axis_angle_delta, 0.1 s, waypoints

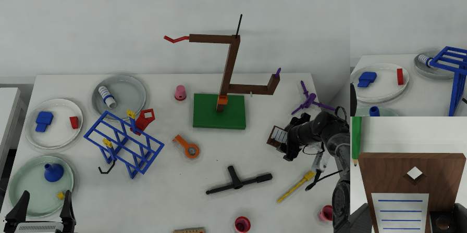R 394 -325 64, 31 15 -94, -86 47 -21, 61. L 185 298 199, 100 1 -8, 1 -100 -2, 89. Camera -12 5 912, 50 0 -87, 0 -100 0

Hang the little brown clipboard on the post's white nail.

right position: 0.6 1.4 1.8; rotation: -0.40 -0.56 0.72 17.4; gripper: 5.1
left position: 0.0 0.0 0.0
